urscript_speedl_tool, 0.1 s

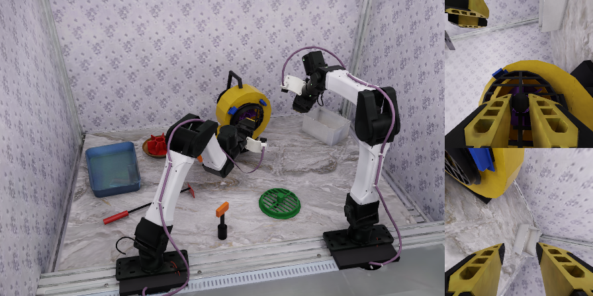R 280 696 1257, -14 71 69, 39 -60 70, 46. L 104 775 1220, 48 -10 87, -7 99 15, 22. Camera 941, 0 58 81, 100 0 0

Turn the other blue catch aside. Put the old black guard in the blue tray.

speedl(in_tool([0.000, 0.000, 0.000, 0.00, 0.00, 0.00]), a=5) # right
rq_move(127) # right
speedl(in_tool([0.000, 0.000, 0.000, 0.00, 0.00, 0.00]), a=5) # left
rq_move(255) # left
